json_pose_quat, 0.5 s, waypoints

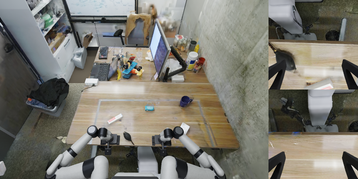R 307 -196 139, 0 -2 -100, 3 100 -2, 89. L 310 171 150, 1 -5 -100, 1 100 -5, 89. Camera -72 8 1236, 64 0 -77, 0 -100 1
{"right": {"position": [0.307, -0.196, 0.139], "rotation": [0.002, -0.015, -1.000, 0.009], "gripper": 0.089}, "left": {"position": [0.310, 0.171, 0.150], "rotation": [0.006, 0.005, 1.000, -0.025], "gripper": 0.089}}

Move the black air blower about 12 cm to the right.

{"right": {"position": [0.324, -0.149, 0.138], "rotation": [0.001, 0.051, -0.999, 0.008]}}
